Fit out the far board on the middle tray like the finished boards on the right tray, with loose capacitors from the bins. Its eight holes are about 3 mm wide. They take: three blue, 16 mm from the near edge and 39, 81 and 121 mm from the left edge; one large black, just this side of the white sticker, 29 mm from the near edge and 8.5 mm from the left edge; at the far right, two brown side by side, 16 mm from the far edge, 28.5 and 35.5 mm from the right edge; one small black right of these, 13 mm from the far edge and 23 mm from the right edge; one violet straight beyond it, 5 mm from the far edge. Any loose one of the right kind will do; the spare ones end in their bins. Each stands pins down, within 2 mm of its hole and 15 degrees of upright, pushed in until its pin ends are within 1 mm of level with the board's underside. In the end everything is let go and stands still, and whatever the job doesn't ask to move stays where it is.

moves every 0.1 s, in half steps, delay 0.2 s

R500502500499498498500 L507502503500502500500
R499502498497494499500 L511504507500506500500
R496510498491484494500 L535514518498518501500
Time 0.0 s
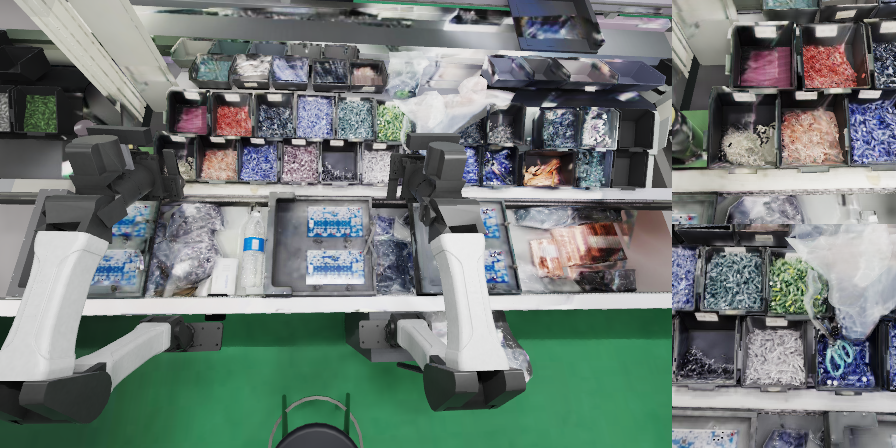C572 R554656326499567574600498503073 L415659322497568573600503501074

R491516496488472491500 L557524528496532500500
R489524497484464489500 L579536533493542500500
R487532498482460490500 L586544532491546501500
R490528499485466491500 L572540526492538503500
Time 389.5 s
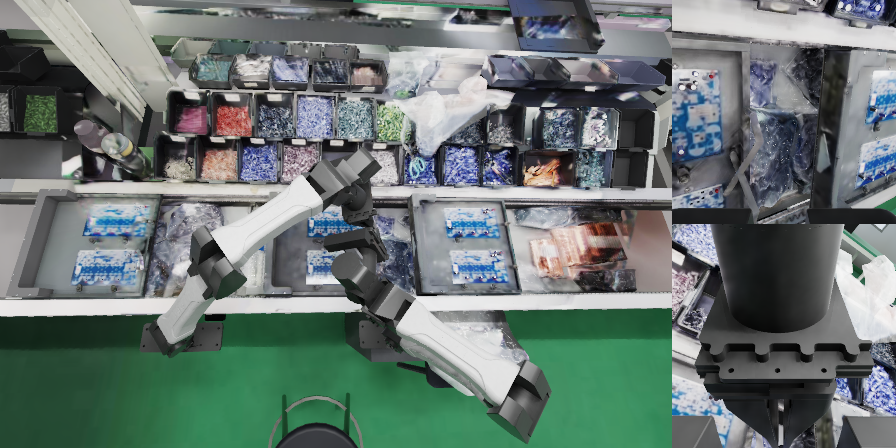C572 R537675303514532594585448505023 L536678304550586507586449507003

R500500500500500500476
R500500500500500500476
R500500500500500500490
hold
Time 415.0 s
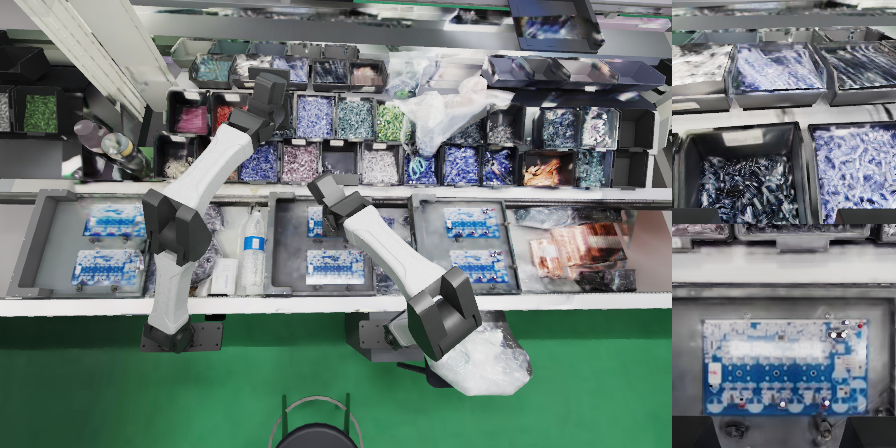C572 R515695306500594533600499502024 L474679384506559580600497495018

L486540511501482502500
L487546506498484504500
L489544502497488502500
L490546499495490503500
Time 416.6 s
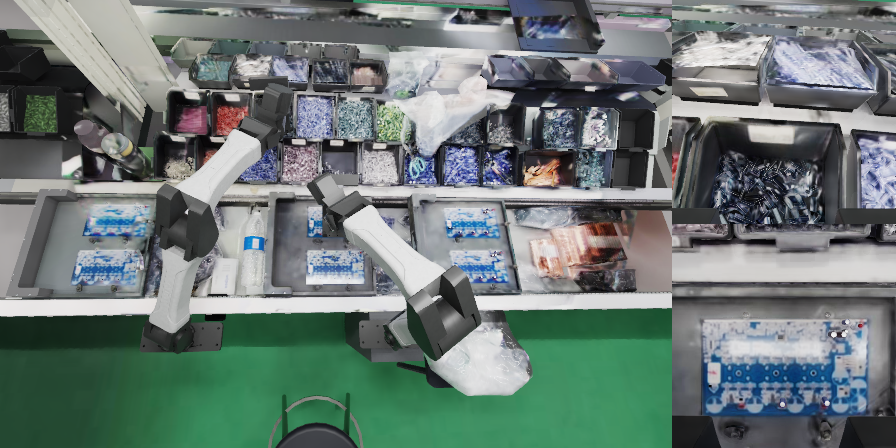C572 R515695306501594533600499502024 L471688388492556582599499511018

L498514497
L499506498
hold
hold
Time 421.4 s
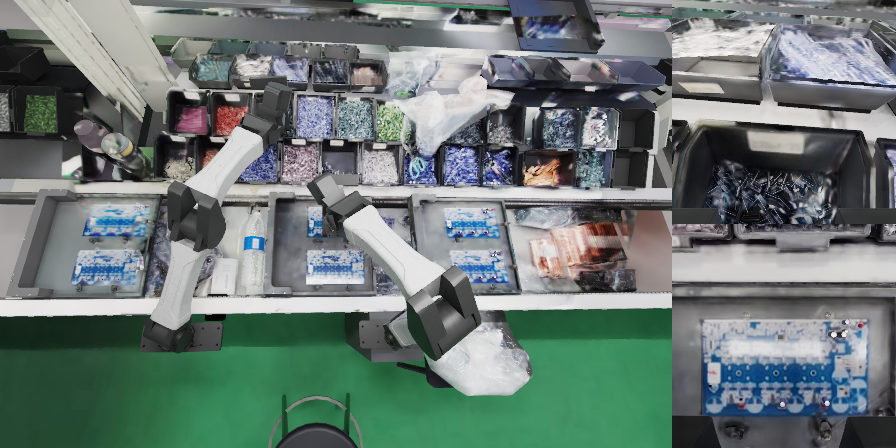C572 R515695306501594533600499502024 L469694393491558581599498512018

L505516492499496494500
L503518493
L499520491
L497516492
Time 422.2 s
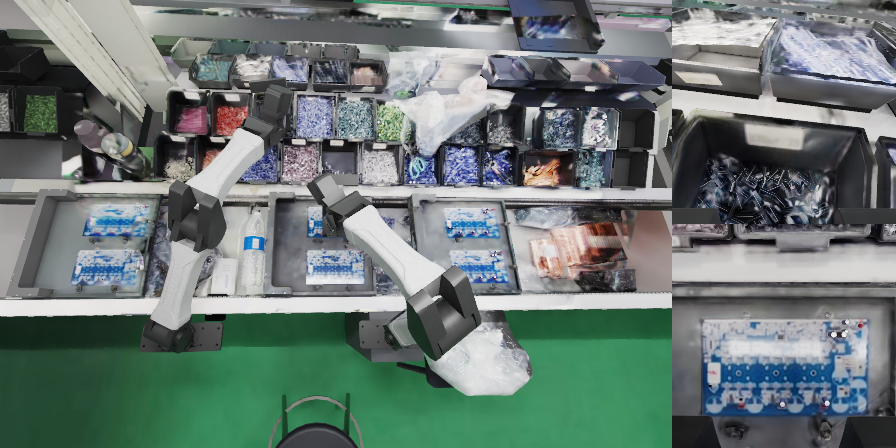C572 R515695306501594533600499502024 L470696393491558581599495515018

L499506494
L499504494
L500502496
L500504496
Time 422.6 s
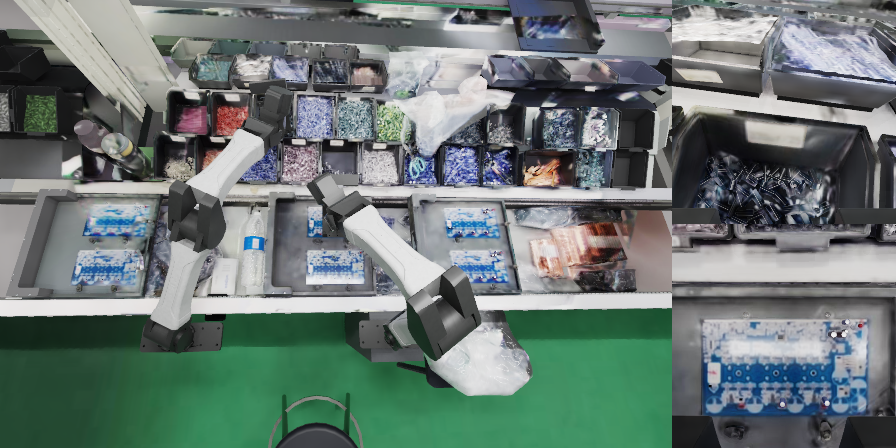C572 R515695306501594533600499502024 L470696393491558581599494515018

L500502496
L500502496
L500502496
L500502496
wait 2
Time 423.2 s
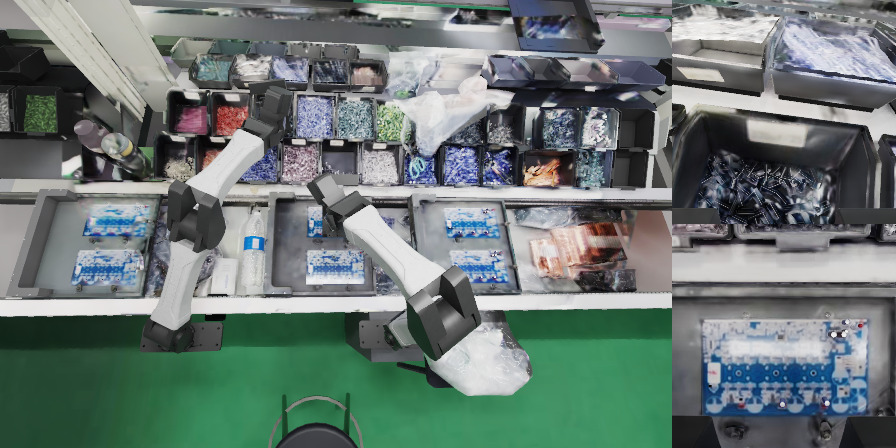C572 R515695306501594533600499502024 L470696393491558581599494516018

hold
hold
L500502500500500500482
L500502500500500500482
L503502501500502500495
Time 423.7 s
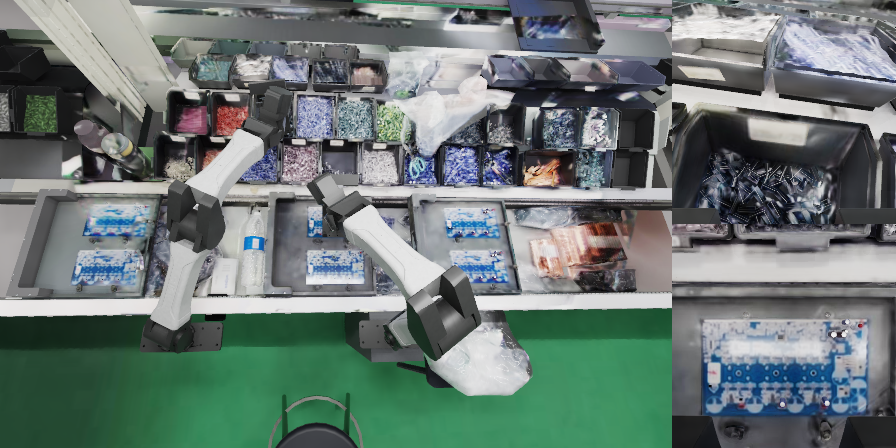C572 R515695306501594533600499502024 L470696392490558581599494516012

hold
hold
hold
hold
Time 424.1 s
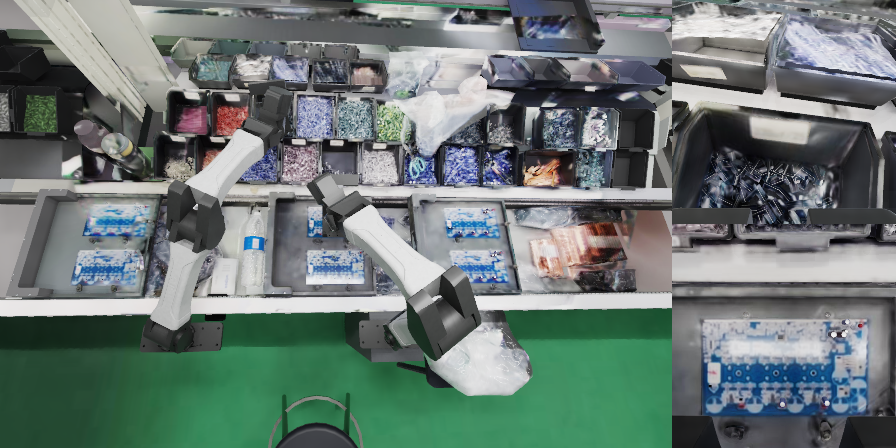C572 R515695306501594533600499502024 L470697392490559580599495516003

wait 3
R497500499500498500500 L501500502
R496500500498496501500
R488500503490486506500 L500492500
R480500505483476511500 L500486500
R470496509478466518500 L501466497
R470494512476460522500 L500446493503500501497
R468492513476456526500 L502426492503500498497
R465492512478454530500 L506404494509502495497
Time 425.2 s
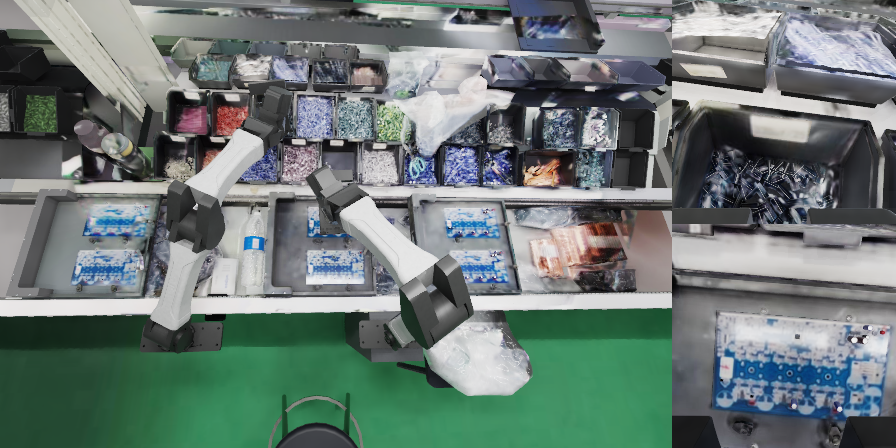C572 R512695307495597524599503512024 L470696391490560580599495516003

R463490513481454533500 L515386502513506487497
R465488515483454537500 L522372510517508482497
R465486519486456539500 L531358516521514473497
R466484521489456542500 L536352520522518467497
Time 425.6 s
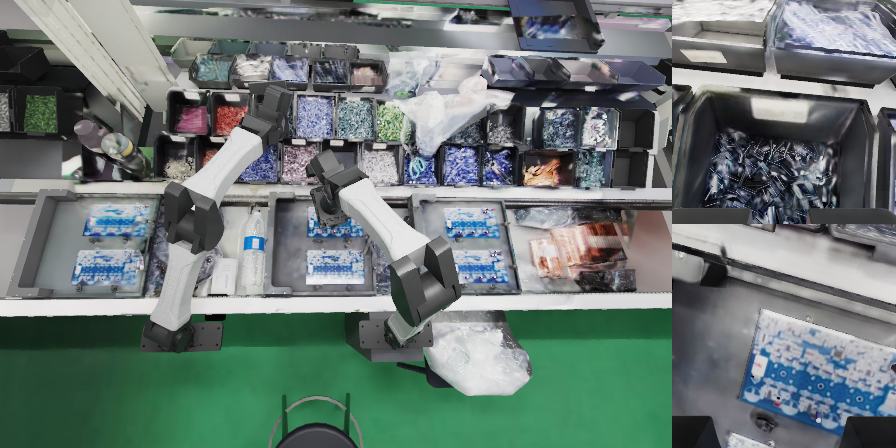C572 R508695310479597509594518531024 L470695387492565576599496513003

R467484523490458544500 L538352516523522465497
R468484524493458546500 L538354512522524463497
R469482529497460549500 L533368508521526461497
R470480531498462550500 L527378509521526461497
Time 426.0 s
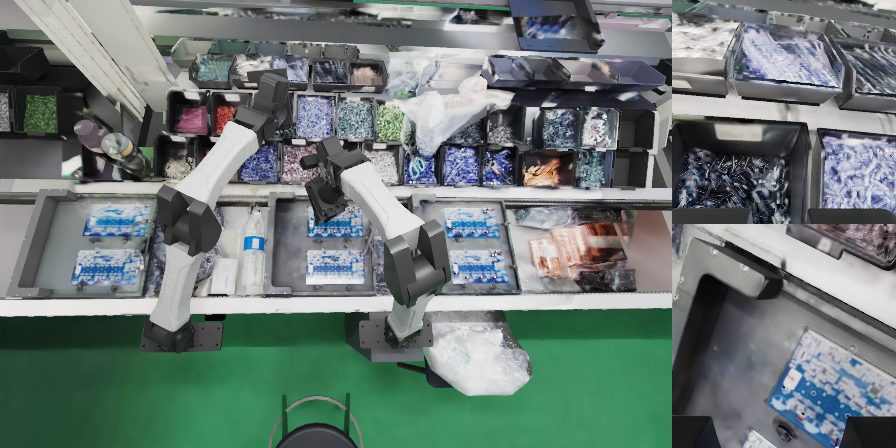C572 R503694314460592496581537546024 L477684387509562578599484502003

R473478536502466553500 L522394501517526463497
R474478537506468555500 L520418490511526468497
R477478538509470556500 L520438483507528470497
R478476540511472556500 L520448478505530471497
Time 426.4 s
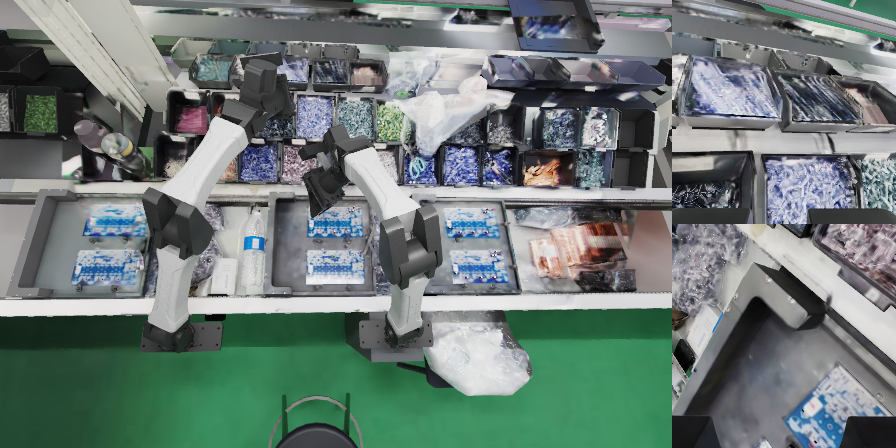C572 R499692319442580485561555557024 L483671388531552579593467485003

R480474543514476557500 L516446473505530471497
R482474547517480558500 L513438471508530471497
R486472549519484557500 L509436469508530471497
R488472550520486558500 L509440466508530471497
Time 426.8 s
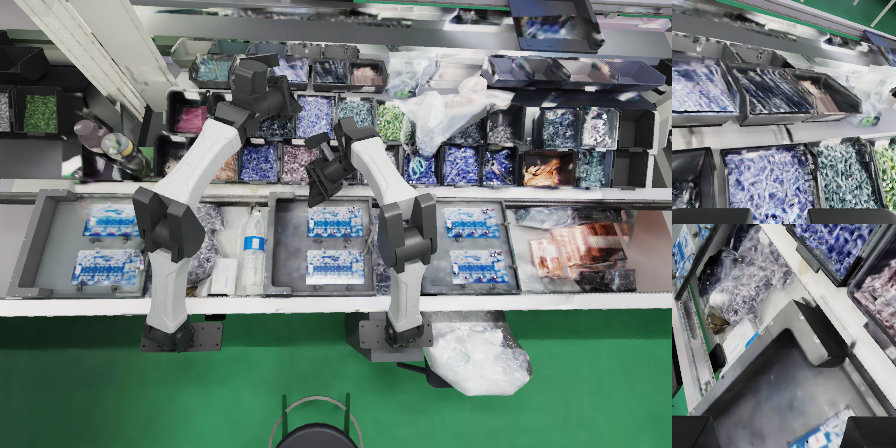C572 R496689325425563480538566565024 L488669384551547573584455470003

R490470553521490557500 L507454465508532474497
R493470554524492558500 L505468462506532475497
R496470554525496555500 L501480457507532477497
R496470554527500554500 L498486452507534477497
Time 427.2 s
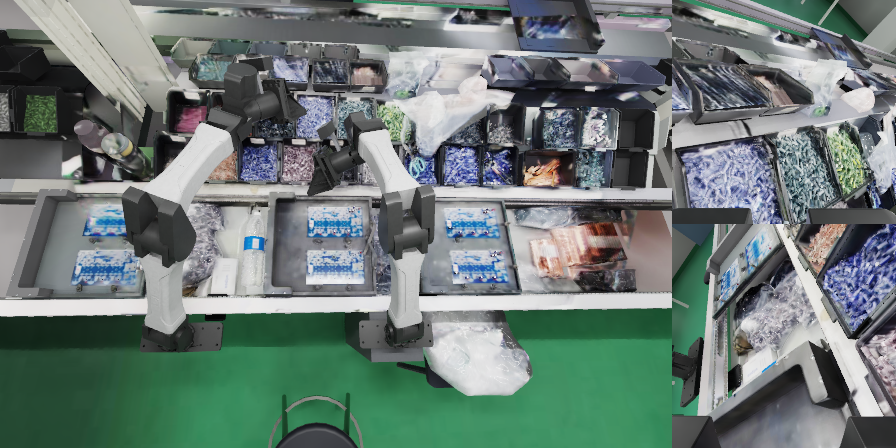C572 R495686333412543479516568572024 L491666379568537563571446455003

R489476540522500543500 L494486445506534480497
R484482527516500533500 L489484441508534479497
R481488514511500521500 L486484436509534480497
R482492504503500512500 L481486432507534481497
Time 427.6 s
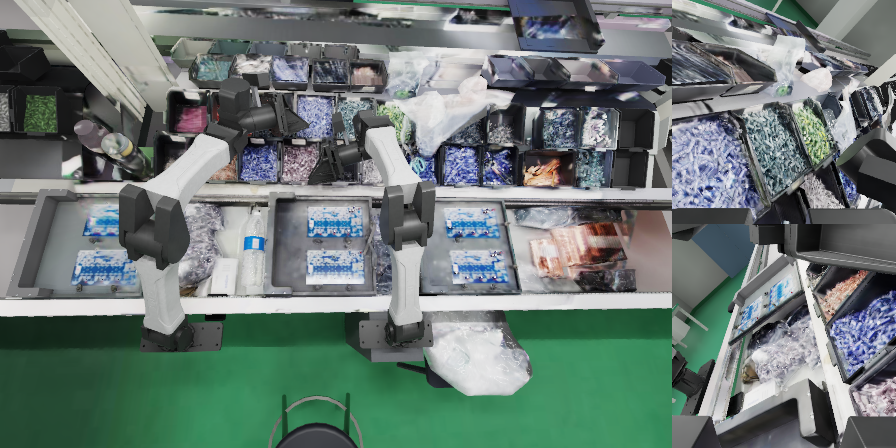C572 R494683340404524482501561579024 L493671371582527550555441441003

R489498490491500505500 L479494428506536482497
R494494487489500502500 L476504428506536482497
R495492489492500503500 L481494451504524488497
R495494489 L478498450503524489497
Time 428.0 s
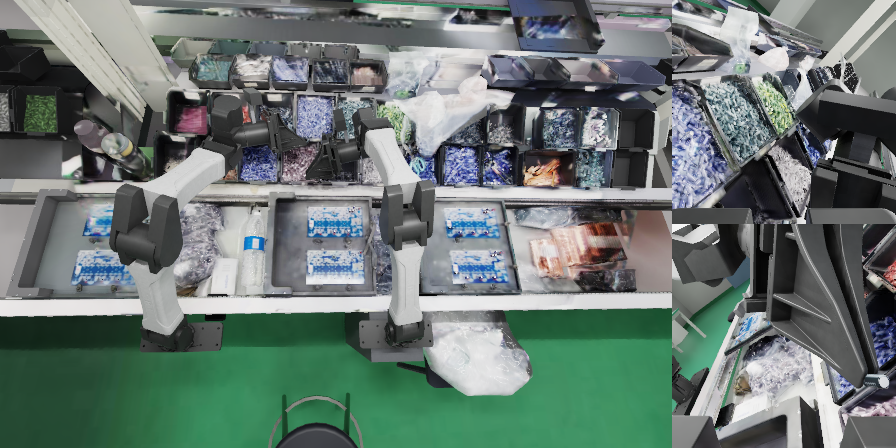C572 R492683343403519484498557582024 L491675360593517534537439430003

R495494489 L476496449507524489497
R495494489 L476494458506520491497
R496492490 L473498460505518492497
R497488495 L476492468509516492497
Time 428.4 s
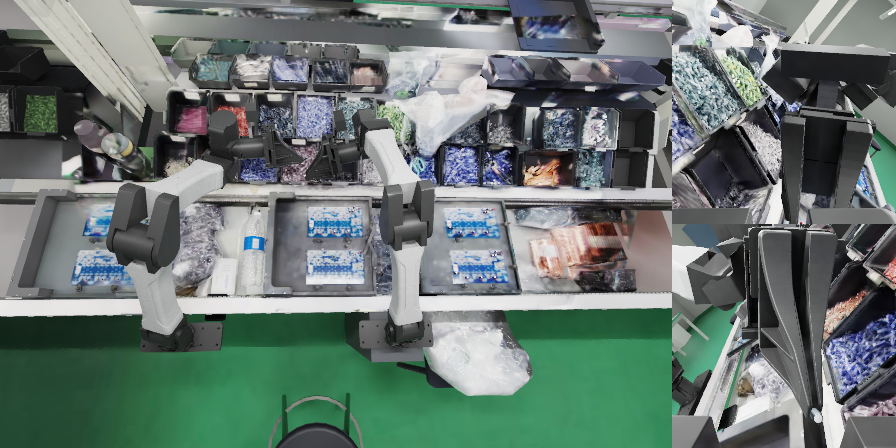C572 R492683343403518484498559581024 L489680350597512519523437425003

R498488497 L477494470507516493497
R500486500 L477492479506512494497
R500488500 L479490485507508496497
R500490500 L480492491507506496497
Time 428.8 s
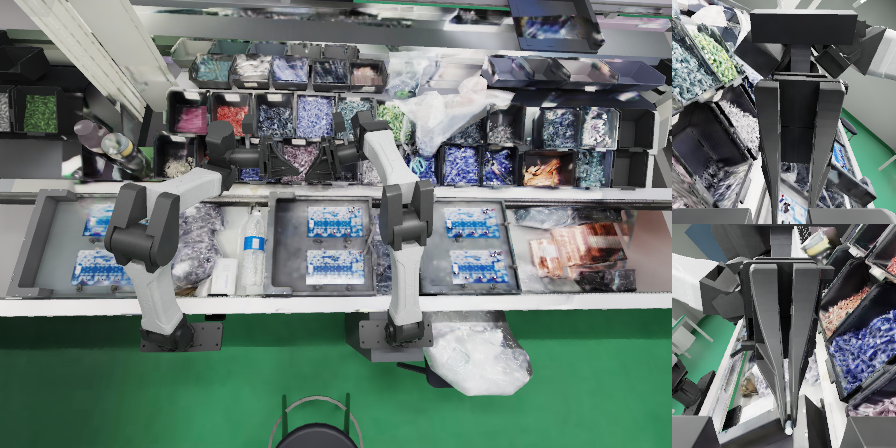C572 R492683342403517484497560580024 L487683343599508509512438423003

R500494500 L483492496508504497497
L484490501508502497497
L485492502508500497497
L484494508508498497497
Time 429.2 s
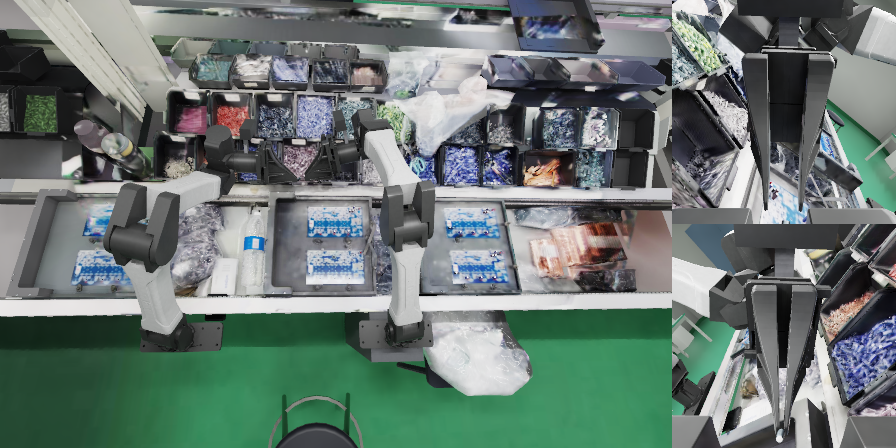C572 R492682342403517484497559581024 L486685339600506503506438422003

L486496511506498499497
L486496516506496499497
L489496516504496500497
L489496516504494500497
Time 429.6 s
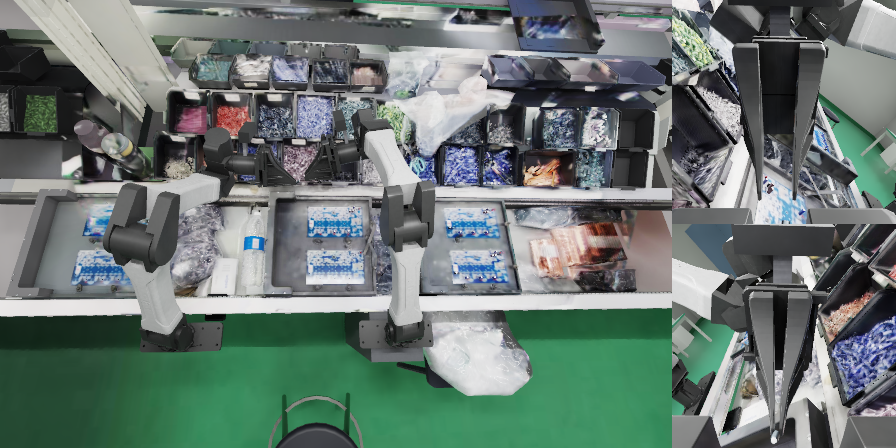C572 R492682342403517484497559581024 L485685337600505501504439421003

L488496519504494500497
L488496519503494501497
L488496519504494500497
L492494517504494500497
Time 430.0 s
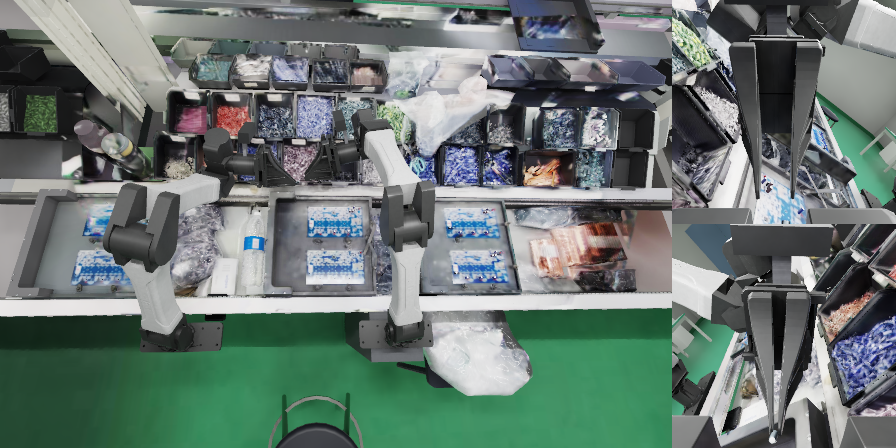C572 R492682342403517484497559581024 L485685337600505500503439421003

L497494514
L502496511
L502496511
L501496509
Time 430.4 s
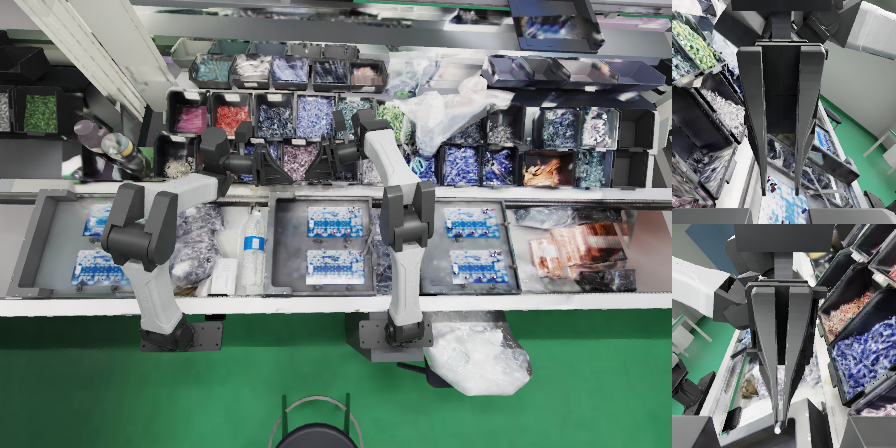C572 R492682342403517484497559581024 L483685338600505502504440420003

L503496508
L501496506
L501496506
L500496504
L502498503
hold
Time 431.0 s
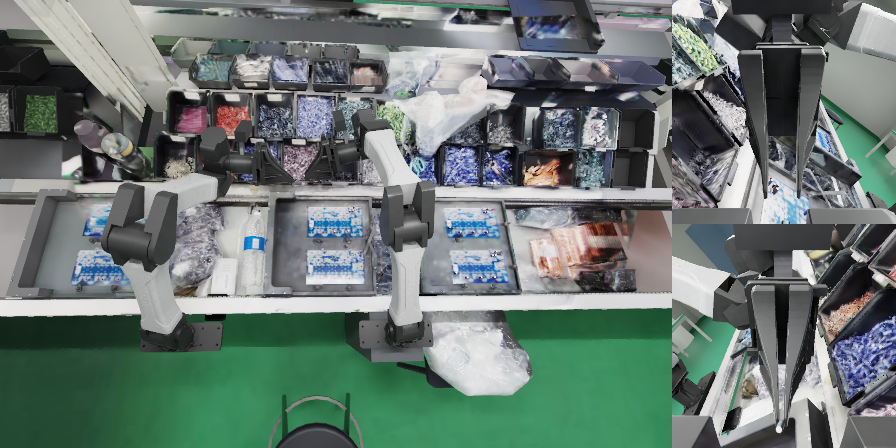C572 R492682342403517484497559581024 L483685339600505502505441420003

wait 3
R497502499
R497502499
R488500496
R482498494
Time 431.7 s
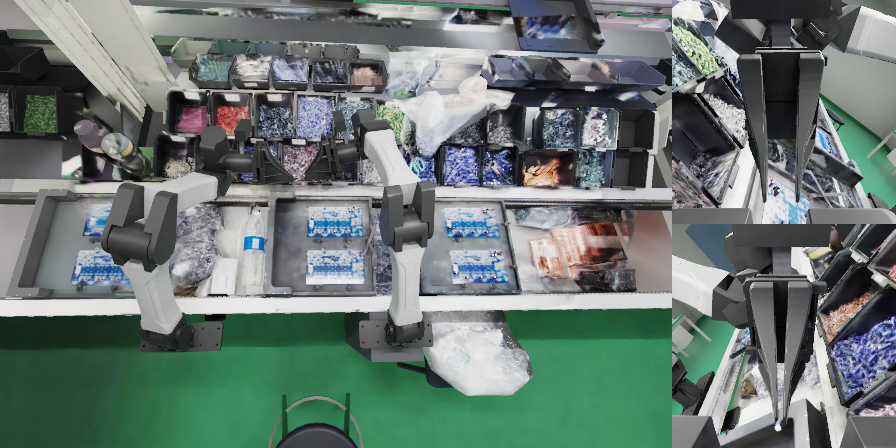C572 R492682342403517484497559581024 L483685339600505503505441419003

R483492492
R484486489496500498500
R487486494
R487488494
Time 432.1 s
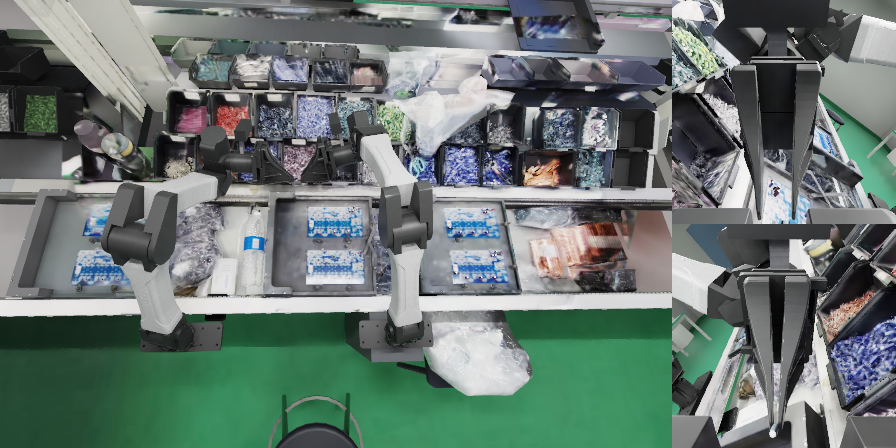C572 R489684342403517483496558581024 L483685339600505503505441419003

R490492495
R491492494
R492494495
R494492499
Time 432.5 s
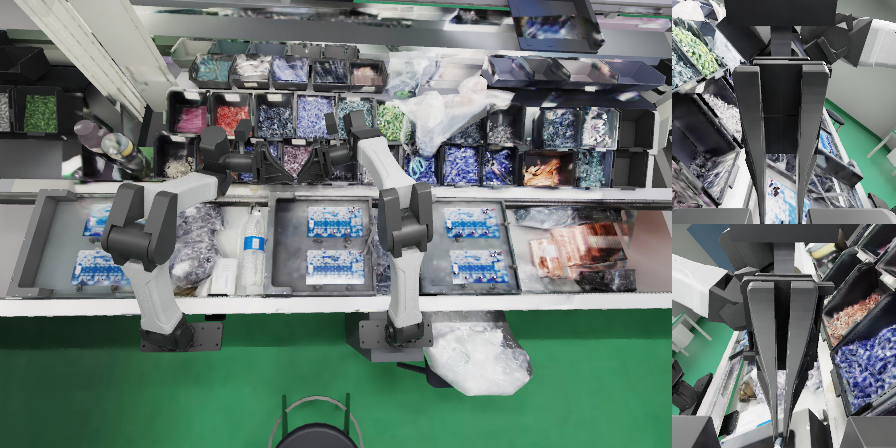C572 R486683341403517483496558581024 L483685339600505503505441419003

R497492499
R500490500
R501492502
R501492502
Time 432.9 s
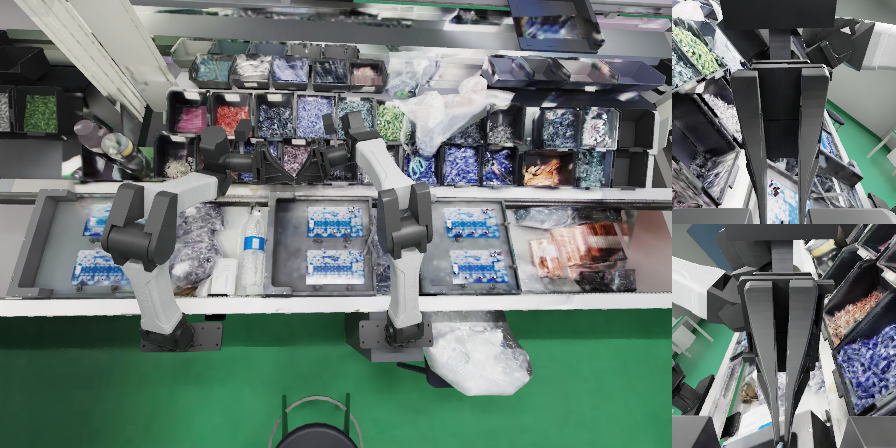C572 R485683340403517483496560580024 L483685339600505503505441419003

R501492502
R501492502
R501494502
hold
